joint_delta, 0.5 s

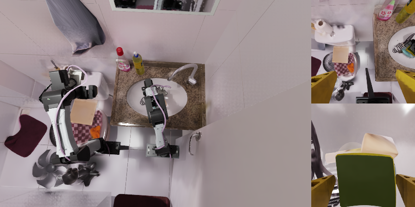R joints 16 125 69 -38 13 63, 340 -132 87, 0 -23 -97, -74 -66 16, 94. L joints 13 78 98 -82 6 11, 281 236 460, 47 -1 -88, 1 -100 2, 94. Camera 15 -142 1248, 26 1 -97, 6 -100 0

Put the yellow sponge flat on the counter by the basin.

R492504493520499491500
